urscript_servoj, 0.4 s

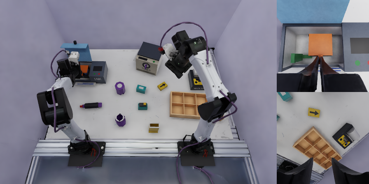R joints 21 105 122 -90 5 -27, 332 -204 260, 29 3 -96, 70 -69 19, 47. L joints 16 98 60 4 14 10, 455 391 99, 82 -2 -57, -2 -100 0, 5. Camera -150 10 957, 47 1 -88, 0 -100 -1
servoj([0.3700, 1.8278, 2.1297, -1.5761, 0.0894, -0.4652]) # right
rq_move(116) # right
servoj([0.2847, 1.7154, 1.0399, 0.0730, 0.2388, 0.1707]) # left
rq_move(241) # left

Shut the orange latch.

servoj([0.2990, 1.6278, 1.0099, 0.0040, 0.2562, 0.1783]) # left
rq_move(240) # left
